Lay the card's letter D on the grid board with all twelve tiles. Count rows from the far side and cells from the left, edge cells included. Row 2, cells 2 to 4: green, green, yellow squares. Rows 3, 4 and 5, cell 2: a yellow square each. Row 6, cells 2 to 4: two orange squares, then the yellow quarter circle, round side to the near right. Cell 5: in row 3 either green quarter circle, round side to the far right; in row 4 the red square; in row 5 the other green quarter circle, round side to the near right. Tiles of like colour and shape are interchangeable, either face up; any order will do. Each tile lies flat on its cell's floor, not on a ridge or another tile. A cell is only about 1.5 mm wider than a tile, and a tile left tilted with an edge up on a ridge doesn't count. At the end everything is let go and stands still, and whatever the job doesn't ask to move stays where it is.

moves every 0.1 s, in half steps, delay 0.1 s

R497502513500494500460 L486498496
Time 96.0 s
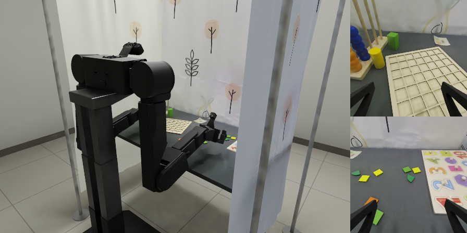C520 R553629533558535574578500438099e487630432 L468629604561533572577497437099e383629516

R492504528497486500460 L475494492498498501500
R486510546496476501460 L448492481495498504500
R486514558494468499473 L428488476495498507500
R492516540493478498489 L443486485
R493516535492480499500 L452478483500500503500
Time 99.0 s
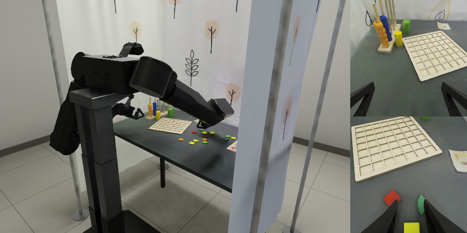C520 R534638585443561555569499572038e544580494 L440621589557545569577500436099e359621504

R513520487489500491500
R508520488491500495500
R506514492
R504514492
R499508496
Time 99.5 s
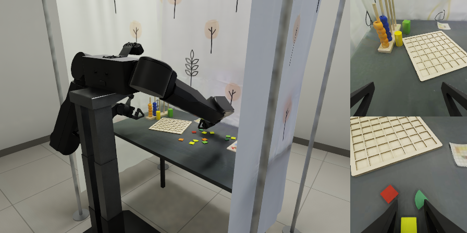C520 R536640584445566552569500572038e543578496 L440621589557545569577500436099e359621504

R499506498
hold
R499506498
R500508497
R500506497
R500506497
R500506497
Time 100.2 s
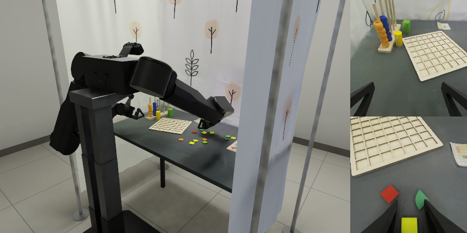C520 R536641584445566552569500572038e543578496 L440621589557545569577500436099e359621504

R500506497
R499506498
R500506497
R500506497
R500506497
R500506497
R500506497
R500506497
R500506497
R500506497
R500506497
R500506497
R499506498
R500506497
R500506497
R502512493495498494500
R505518488489498491500
R507518486489498491500
R507514489491498492500
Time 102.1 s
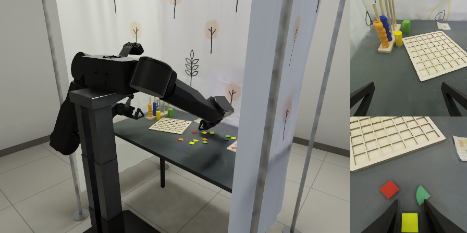C520 R537642583448570549569500573038e543578496 L440621589557545569577500436099e359621504

R508512491492498491500
R508514491492500491500
R506512492494500492500
R506506495495498494500
R505508493495498494500
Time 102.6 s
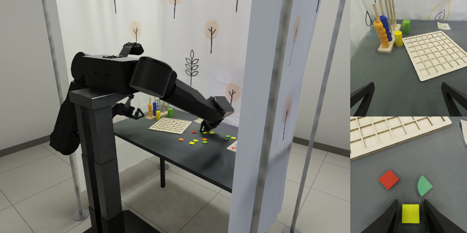C520 R539645580452576544569501573038e543578496 L440621589557545569577500436099e359621504

R508508494495500494500
R502506496497500497479
R502502499499500498479
R502502499499498498489
R502502499499498498494
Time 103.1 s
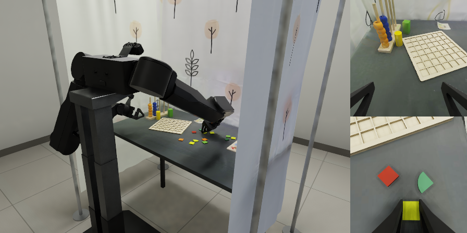C520 R539646580454577543568501573023e543578496 L440621589557545569577500436099e359621504

R502504499497500497494
R502506496497500497494
R493496504504500505504
R488486510508500509500
R477476519516500516500
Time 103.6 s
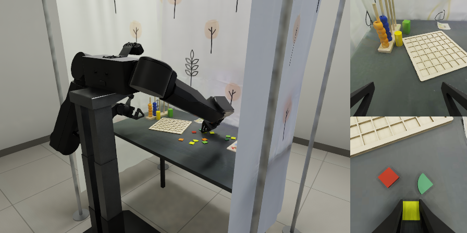C520 R539646580453576544568501573023e543579496 L440621589557545569577500436099e359621504

R468468524522500520500
R455470524526502522500
R445474522531504521500e496544464
R440486490525512511500
R450502456512516495500
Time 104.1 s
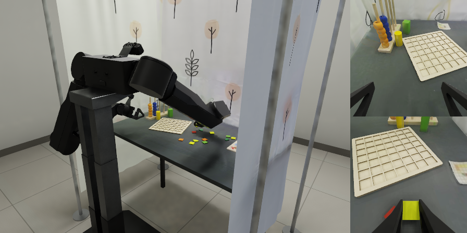C520 R528638587443555561572498569023e542586492 L440621589557545569577500436099e359621504

R458496459514510501500
R477492467501504494500
R506484476491508486500
R507490471491508489500
R505510465491506495500
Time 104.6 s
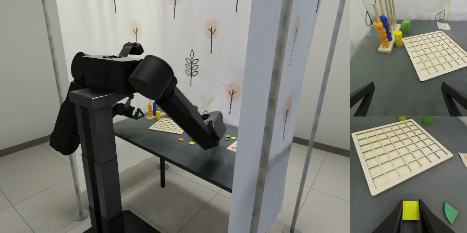C520 R522639578452559565578496562023e538602475 L440621589557545569577500436099e359621504

R504512473491504495500
R509506482491502492500
R510504487492502494500
R510506487492502494500
R508508485493502495500
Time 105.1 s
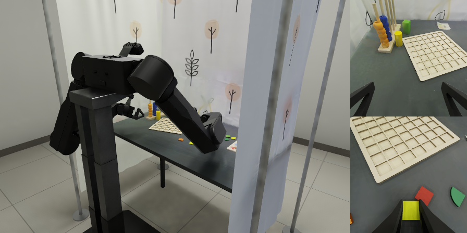C520 R523642574457568560580497560023e537604471 L440621589557545569577500436099e359621504

R508510485492502496500
R508514485491500495500
R507510489493500495500
R506504492
R506500495
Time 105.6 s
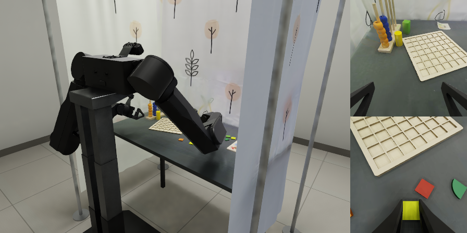C520 R525644572460572557581498559023e537604470 L440621589557545569577500436099e359621504

R505500496
R505500496
R505500496
R505500496
R503498497
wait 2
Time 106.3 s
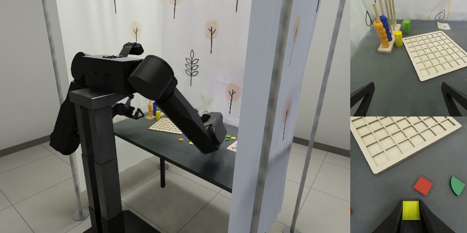C520 R525644571461572557581498559023e538604470 L440621589557545569577500436099e359621504

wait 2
R502504496497500500500
R505506493494502499500
R506508492493502498500
R506508492493502498500
R503506495494502499514
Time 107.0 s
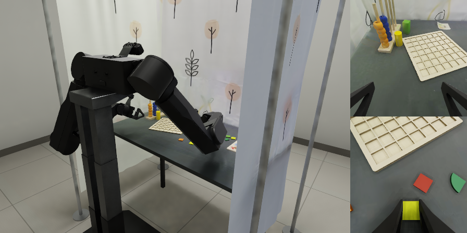C520 R526645570462574555582499558023e538604470 L440621589557545569577500436099e359621504

R500504497497500500511
R499502498500500500508
hold
hold
R499504498
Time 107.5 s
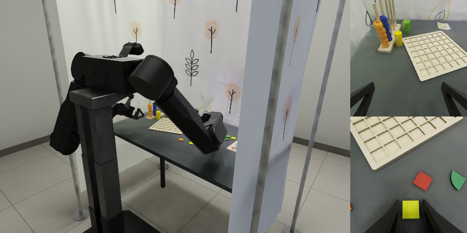C520 R527645570462575554582500557034e538604470 L440621589557545569577500436099e359621504

R494498505506498501505
R489492512514494504505
R486492514517492504500
R489490515518494503500
R490492513514496504496
R492490509511498507500
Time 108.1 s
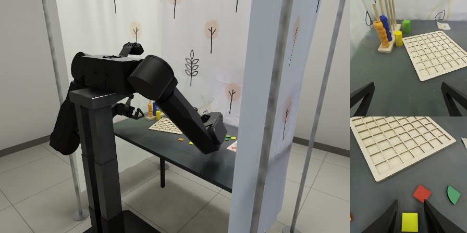C520 R524641574457565563580495560037e538604469 L440621589557545569577500436099e359621504

R511484507511502507500
R531478503512504508500
R558490485500510500500
R582504473486516493500
R576500476489514496500
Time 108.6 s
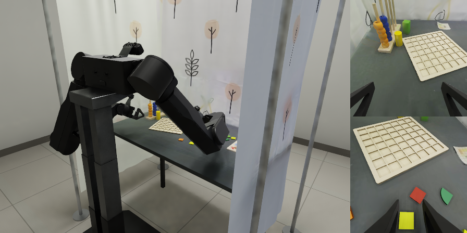C520 R527638572455560566580494559034e540603468 L440621589557545569577500436099e359621504

R563496482489512496500
R551500483487510497500
R543500485492508496500
R539500488493508498500
R534500490494508499500
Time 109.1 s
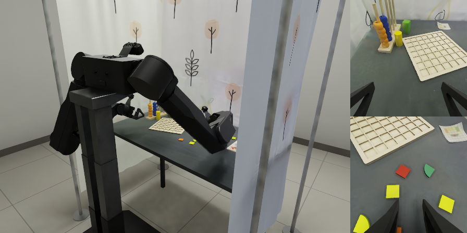C520 R539638567463568563584496554034e543600464 L440621589557545569577500436099e359621504

R526498497497506500500
R523500496497504500500
R523500494494504499500
R526500491494506499500
R525502492496506498500
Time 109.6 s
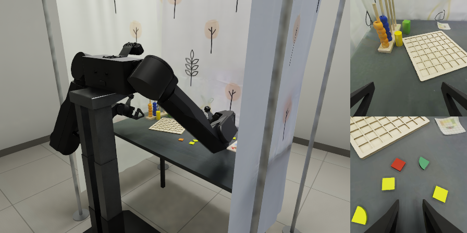C520 R543638566465570562585497552034e544599463 L440621589557545569577500436099e359621504

R525502492496504498500
R517500496
R514498498
R510500499
R510500499
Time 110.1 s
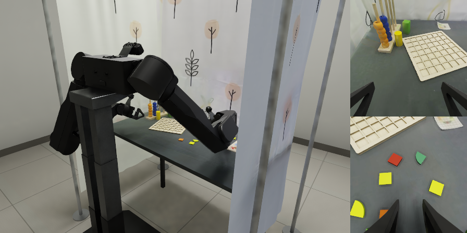C520 R545638564467572561586496551034e545598463 L440621589557545569577500436099e359621504

R510500499
R510500499
R510500499
R508500501
R506500501
hold
Re517478496
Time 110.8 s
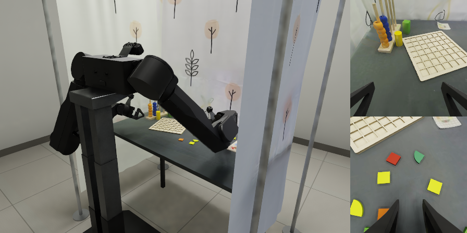C520 R546638564467572561586497550034e546597463 L440621589557545569577500436099e359621504

Re536454493
R504508492496498495500e543442495
R496510493495496497500
R488508495495494497500
R485500504
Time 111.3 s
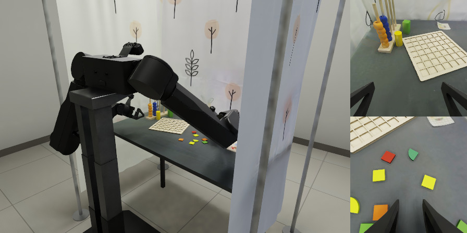C520 R549638564468572562588498548034e552590461 L440621589557545569577500436099e359621504

R485502504
R485500504
R485500504
R485500504
R485500504
R485500504
R484500506
R484500506
R490498503
R488498505
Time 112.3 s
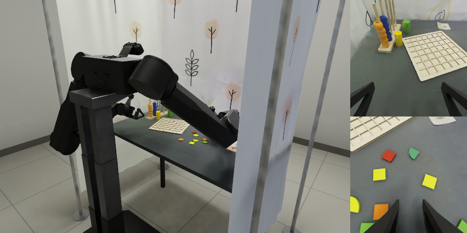C520 R549638564468572561588498548034e552589461 L440621589557545569577500436099e359621504

R490498503
R490498503
R490498503
R488498505
R488498505
R490498503
R490498503
R491498505
R491498505
R491498505
R490498503
R490498503
R505498506508500504500
R522496510514502504500
R557504502515508503500
R574508498515512506500
R577512493512512505500
R558508491505510503500
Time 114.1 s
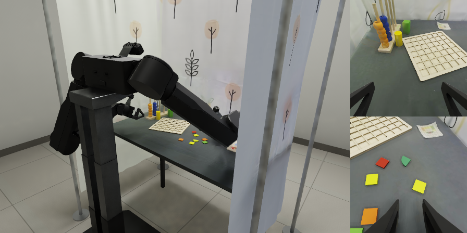C520 R554637566465560572588495547034e553588462 L440621589557545569577500436099e359621504

R546516483494510499500
R536518481493508498500
R539516481493508498500
R537516479493506498500
R531514482493506498500
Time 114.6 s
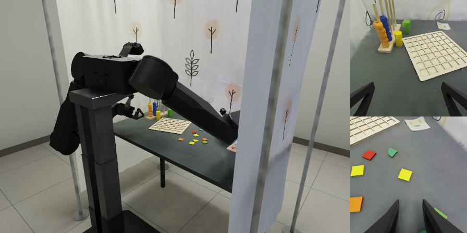C520 R563639564469561573590496542034e554586463 L440621589557545569577500436099e359621504

R527514485494504499500
R519510489
R519514489492504496500
R510518487489504496500
R508518485489502496500
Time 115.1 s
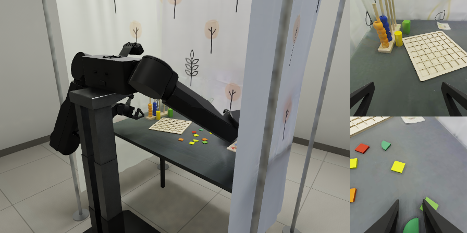C520 R567641562471564571591496540034e555584463 L440621589557545569577500436099e359621504

R504512489493502498500
R504510492
R501506494
R502506493
R502506493
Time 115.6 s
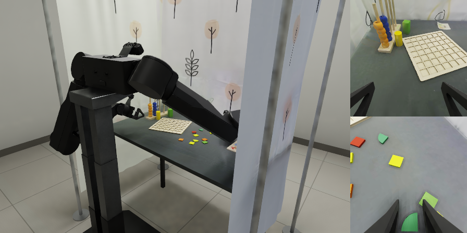C520 R568642561473567569592497539034e555584463 L440621589557545569577500436099e359621504

R503504495
R503504495
R502504496
R499506496
R500504497
R500502497
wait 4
R499504493
R500504487497498500500
R497506484
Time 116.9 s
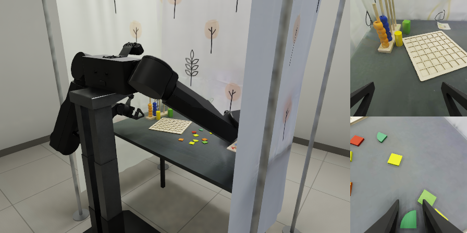C520 R569642560474568568592496539034e555584462 L440621589557545569577500436099e359621504

R496502493
R493502498
R493500501
R494500502
R494502502
R496502501
R494502499
R494502499
R496502501
R496502501
R497502500
R496502501
R496504501
R496502501
R496504501
R496504501
R497504500
R497504500
R497504500
R497504500
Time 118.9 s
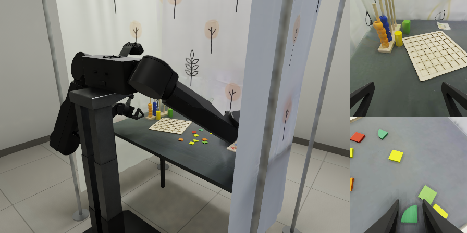C520 R569642558473568568592497539034e555584461 L440621589557545569577500436099e359621504

R497504500
R497502500
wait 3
R498506494494500499500
R499512490489502499500
R499508490490502501500
R499506493490500501500
R502506493492502499500
R503504495492502499500
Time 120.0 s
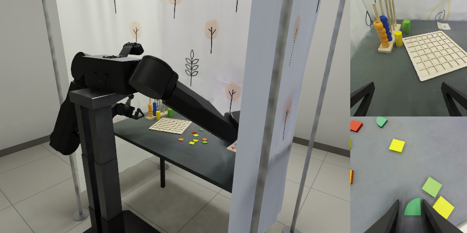C520 R569645555474575561592500539034e555584461 L440621589557545569577500436099e359621504

R505500496493502498500
R505500496493502498500
R503498500497502500483
R501496504500502500483
R501496504500502500492
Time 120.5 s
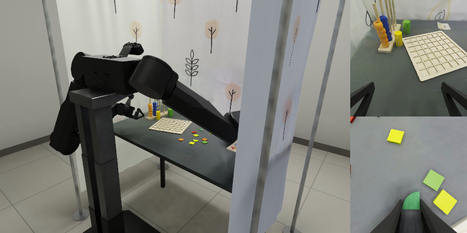C520 R570647553476579557593501538024e555584461 L440621589557545569577500436099e359621504

R499494506503500500494
R499494506503500500494
R500496503500500500494
R498492510507498502504
R494484518514498504500
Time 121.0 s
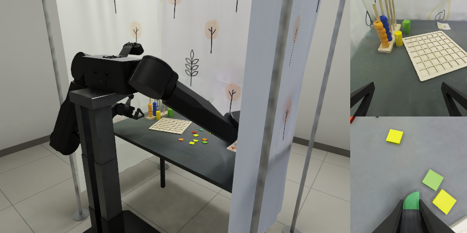C520 R570646554475578558593501537023e555584461 L440621589557545569577500436099e359621504

R492476525521498503500
R488468533529498507500
R480468535532500507500
R475466539534502506500
R454472541535506502500
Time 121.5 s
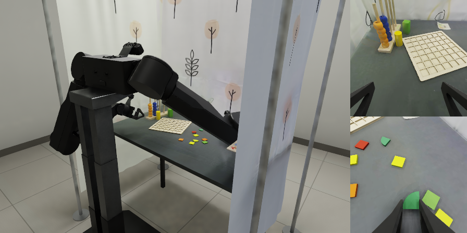C520 R567641560471562573592498538023e554586460 L440621589557545569577500436099e359621504

R441478544534512497500
R416486539527514495500
R410484542526518494500
R429474533520508496500
R432474525516510497500
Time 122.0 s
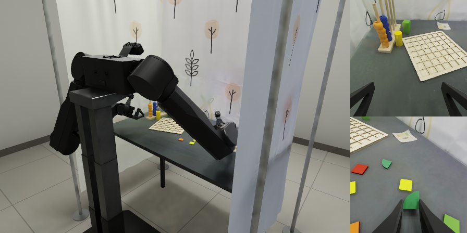C520 R554641567486545588597488522023e545600452 L440621589557545569577500436099e359621504

R447478521515526493500
R425478513515528496500
R407486510510528499500
R422476503508530501500
R434472495507530505500
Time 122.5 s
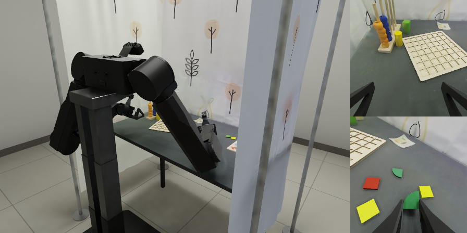C520 R542641569513541590598481495023e531613448 L440621589557545569577500436099e359621504

R446474485506534508500
R451476481505534509500
R450480477505532512500
R455478475505534512500
R460482468503534513500
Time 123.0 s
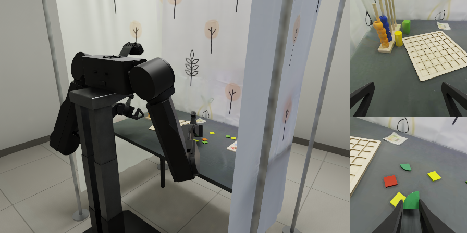C520 R530640563538543582592486464023e512624447 L440621589557545569577500436099e359621504

R459484469504534517500
R465484464504534517500
R468484462506534516500
R470486458504534515500
R471490456504534517500
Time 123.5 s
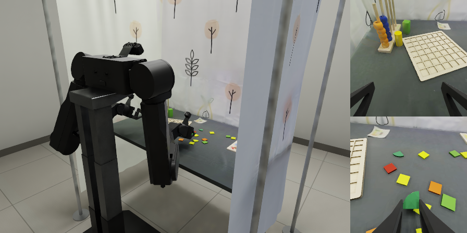C520 R521639553556549567578496438023e492630446 L440621589557545569577500436099e359621504

R470490458505534519500
R473492455504534517500
R472502461498526520500e467502504
R476510468494516518500e497500503
R482504481494506508500
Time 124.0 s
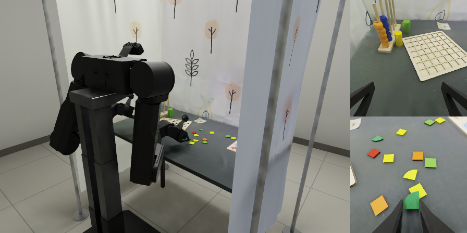C520 R513641541562561549557507418023e476631447 L440621589557545569577500436099e359621504

R493498488497506505500
R494500492495504507500
R491504492494502508500e522500505
R489504493496502508500e528500505
R493500501495496504500
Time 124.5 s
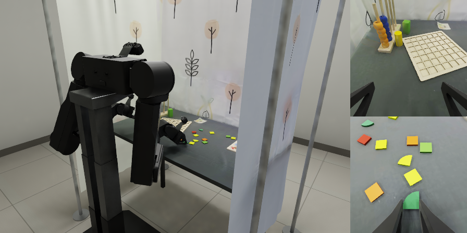C520 R510644537559569542554505416023e477631447 L440621589557545569577500436099e359621504

R503500497495500504500
R500500497498500504500
R500500497495500504500e525500505
Re525500505
R511490507
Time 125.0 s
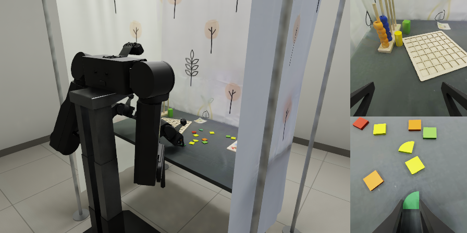C520 R507646535553575539555504417023e479631447 L440621589557545569577500436099e359621504

R508494504
R507494502
R507494502
R507494502
R507494502
R507494502
R507494502
R505494503
R505496503
R504496502
R504498502
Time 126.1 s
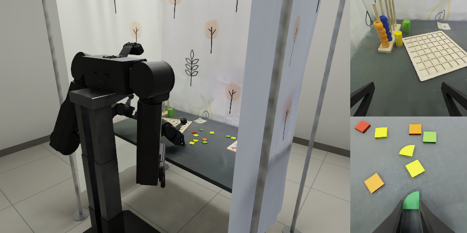C520 R508645536554574539555504417023e481631447 L440621589557545569577500436099e359621504

R504498502
R504498502
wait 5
R496502498498500501500
R495506497495498504500
R492506496495498504500
R493504495494498502500
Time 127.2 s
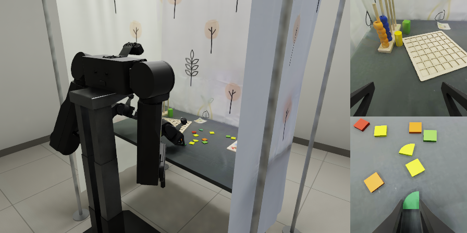C520 R507646536553576539555504417023e482631447 L440621589557545569577500436099e359621504

R496502495496498501514e511500501
R499500498500500500511e511500501
R500500503500498500508
R497502503
R496500501
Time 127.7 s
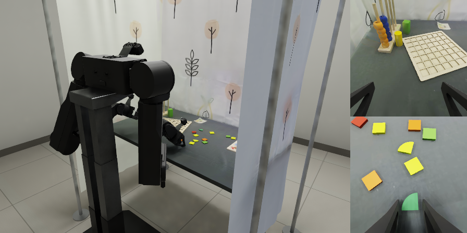C520 R507646535553576537556502417033e483631447 L440621589557545569577500436099e359621504

R496502501
R504496505507502496505
R511490509512504493505
R512488511514504491500
R513488513516504492500
R512486511514502491496
